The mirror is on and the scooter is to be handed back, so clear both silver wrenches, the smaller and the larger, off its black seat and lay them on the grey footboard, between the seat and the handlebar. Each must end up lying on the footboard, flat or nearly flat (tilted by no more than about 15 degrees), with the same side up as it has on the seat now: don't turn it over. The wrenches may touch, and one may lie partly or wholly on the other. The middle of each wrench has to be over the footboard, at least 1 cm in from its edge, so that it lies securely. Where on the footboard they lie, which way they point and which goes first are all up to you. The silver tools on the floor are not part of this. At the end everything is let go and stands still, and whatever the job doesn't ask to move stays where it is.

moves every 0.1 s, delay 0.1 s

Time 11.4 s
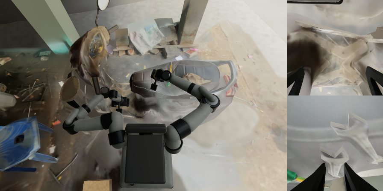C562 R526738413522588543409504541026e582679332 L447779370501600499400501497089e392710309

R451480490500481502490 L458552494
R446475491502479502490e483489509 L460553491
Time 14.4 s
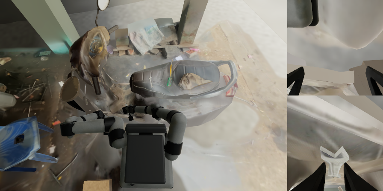C562 R452847393482589542406497466026e518741343 L417826344501600499400501497089e391706304

R496502500 L499501498
R497499500 L501501497
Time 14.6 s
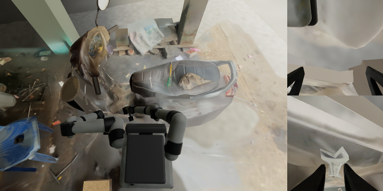C562 R451848393481588543406497466026e517742342 L417826344500600498400500497089e391706304

R498499501
R500499502
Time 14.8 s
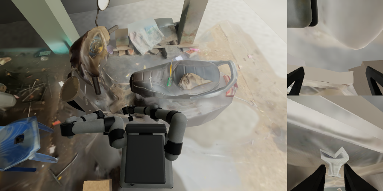C562 R451848393481588543406496466026e516742342 L417826344501600498400501496089e390706304

hold
hold
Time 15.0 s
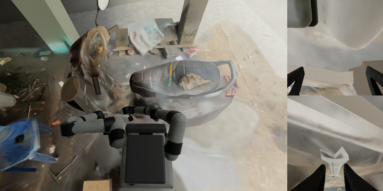C562 R451848393481588543406496466026e516742342 L417826344501600498400500497089e390706304

R500499502
hold
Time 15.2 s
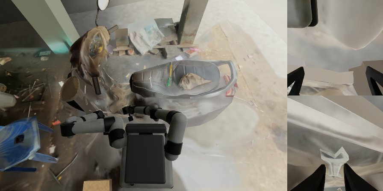C562 R451848393481588543406496466026e516742342 L417826344500600498400500497089e390706304

hold
hold
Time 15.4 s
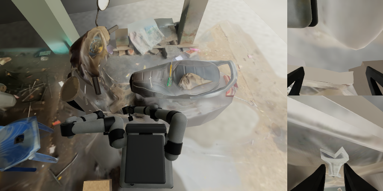C562 R451848393481588543406496466026e516742342 L417826344500600498400500497089e390706304

R500500500500499500515
R500500500500499500515
R500500500500500500514
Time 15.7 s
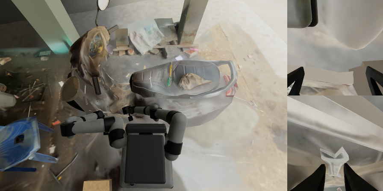C562 R450847393480588543406496466032e516742342 L417826344500600498400500497089e390706304

hold
hold
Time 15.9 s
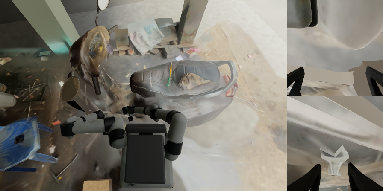C562 R450847393480588543406495466039e516742342 L417826344500600498400500497089e390706304

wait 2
R499489500
R497479499
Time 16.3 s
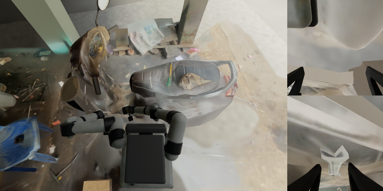C562 R450846393480588542406495466040e518741343 L417826344500600498400500497089e390706304

R496464501
R502458503
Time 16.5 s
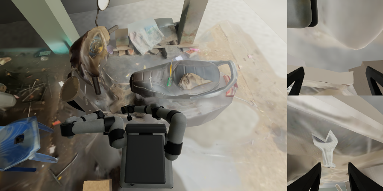C562 R447839392479588542406494466040e522739345 L417826344500600498400500497089e390706304

R506448503
R508441502
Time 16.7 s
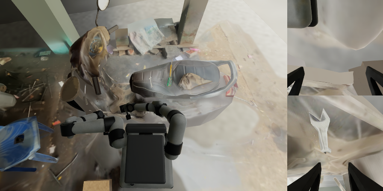C562 R447828392479588542406494466040e528733349 L417826344500600498400500497089e390706304

R510436501501500499507
R513434501501501499507
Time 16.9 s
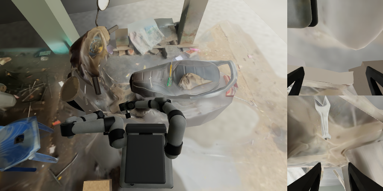C562 R447816390478588542407494464042e534726352 L417826344500600498400500497089e390706304

R516434500
R518435499
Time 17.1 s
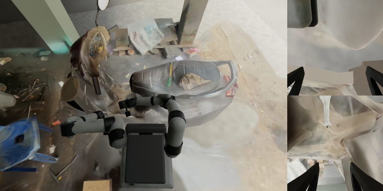C562 R449805390479588542407494465046e539720354 L417826344500600498400500497089e390706304

R520436498501502498500
R522436498501502498500
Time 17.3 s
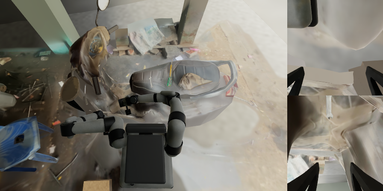C562 R452792389479588542406494466046e544712355 L417826344500600498400500497089e390706304

R525438496501502498500
R528439496501502498500
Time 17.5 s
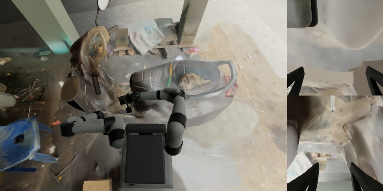C562 R456775387480588543406495467046e551702354 L417826344500600498400500497089e390706304

R533441498501503497500
R536441499501503497500
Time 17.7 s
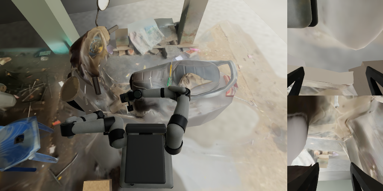C562 R462763386482588544405496468046e557694351 L417826344500600498400500497089e390706304

R542446504501504497500e534467479
R546449509501505496500e533469476
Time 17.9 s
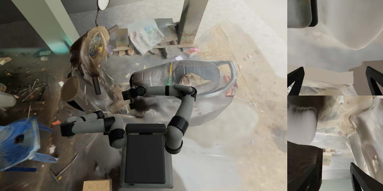C562 R469751386484588545405497470046e564687347 L417826344500600498400500497089e390706304

R553458516501506495500
R556463521501506495500
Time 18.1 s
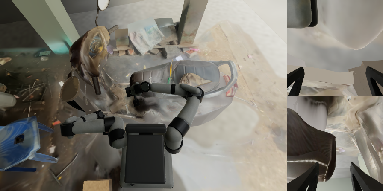C562 R476744388487588545404499473046e568683344 L417826344500600498400500497089e390706304

R554472524501506497500
R551478523501506498500
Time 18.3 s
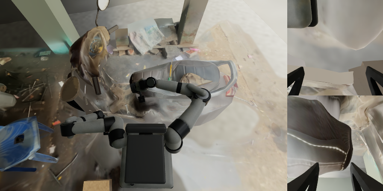C562 R489735393492588547403504476046e575677337 L417826344500600498400500497089e390706304

R544485520500506498500
R537489517499505498500
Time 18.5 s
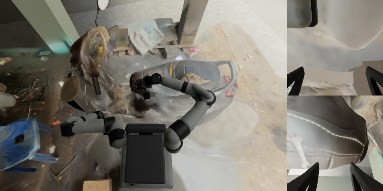C562 R499732398495588548402505481046e578675334 L417826344500600498400500497089e390706304

R525492511
R517494507500502500500
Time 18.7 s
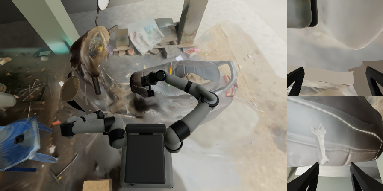C562 R504730400497588548402506483046e580674332 L417826344500600498400500497089e390706304

R508498503
R502498500
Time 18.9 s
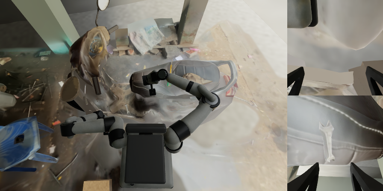C562 R506730401498588548402506484046e580674331 L417826344500600498400500497089e390706304

R501499500
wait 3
R502504500505500499500
R504509500511499497500
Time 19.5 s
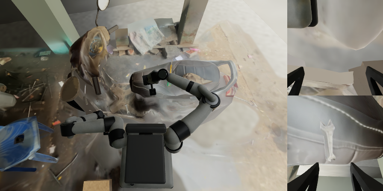C562 R507729402498586550401507484046e581674330 L417826344500600498400500497089e390706304

R505514498513499496500
R504517498513499496500
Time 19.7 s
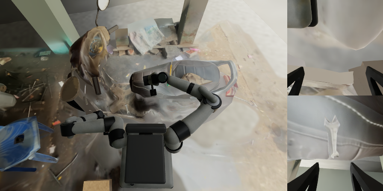C562 R507731402500581559402512484046e583674329 L417826344500600498400500497089e390706304

R505517500513499496500
R503517498512498497500
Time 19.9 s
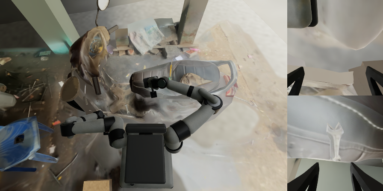C562 R508734402502574567403517485046e584676328 L417826344500600498400500497089e390706304

R501512498507499499500
R501510500
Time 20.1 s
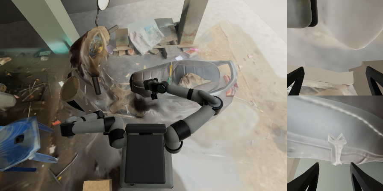C562 R509737402503571571403519485046e585677327 L417826344500600498400500497089e390706304

R501508503
R500509503
